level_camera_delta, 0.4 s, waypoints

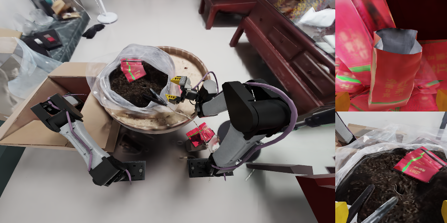R 22 415 324, -95 -2 32, 31 -22 92, 80. L -602 748 294, -28 96 -4, 80 21 -57, 75. Camera 981, 2 91 42, 100 -2 0

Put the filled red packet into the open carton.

R500499500499500500501 L507398500501501502499
